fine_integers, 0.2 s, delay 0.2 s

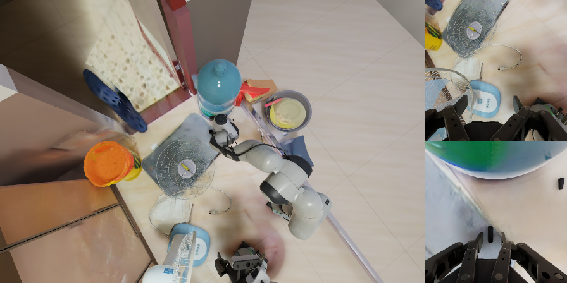R 647 -370 24, 0 0 -100, -75 -66 0, 38. L 241 143 387, 32 1 -95, -81 -51 -28, 87. Camera 528 -131 1191, 10 -14 -99, -81 -59 0
64662,-37049,2392,28637,-12855,-27,3819,24108,14324,38710,-25570,14513,-4171,8737

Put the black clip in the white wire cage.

64859,-36959,2277,28675,-12860,27,3836,24115,14310,38714,-25574,14511,-4167,8735
